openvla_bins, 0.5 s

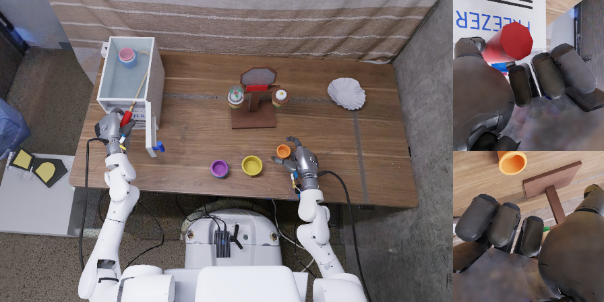R 214 3 1148, -54 -17 82, -65 70 -29, 82, tips -61 -118 234, -63 -214 234, -22 -142 136, 2 -144 130, 17 -149 127. L -391 -132 1177, 13 -21 97, -80 -60 -2, 28, tips -72 151 214, -71 189 216, -40 149 120, -16 154 117, 1 158 112. Camera 1221, 1 -38 -93

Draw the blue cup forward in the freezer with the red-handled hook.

128 128 128 128 128 128 228 128 128 128 128 128 128 128 128 128 128 128 128 128 128 128 118 130 131 126 135 96 39 128 128 128 128 128 128 128 128 128 128 128 128 128 128 128
